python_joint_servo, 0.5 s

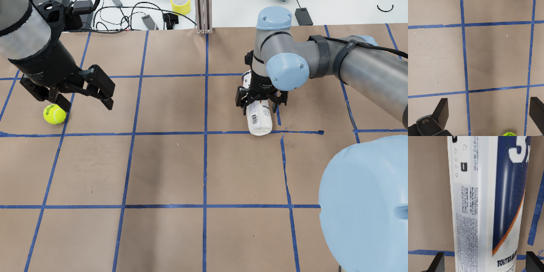R joints 96 -59 88 -110 -90 3, 593 -174 57, -19 -1 -98, 7 -100 0, 87. L joints -89 -84 -96 -91 84 2, 448 219 329, -3 -11 -99, -3 -99 11, 88. Camera 164 -31 774, 44 4 -90, 0 -100 -4
right.servo_j([1.683, -1.023, 1.542, -1.915, -1.569, 0.044])
right.gripper.move(0.087)
left.servo_j([-1.553, -1.471, -1.676, -1.584, 1.470, 0.039])
left.gripper.move(0.088)

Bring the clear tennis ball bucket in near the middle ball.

right.servo_j([1.682, -1.002, 1.581, -1.972, -1.569, 0.046])
left.servo_j([-1.514, -1.474, -1.707, -1.605, 1.436, -0.001])
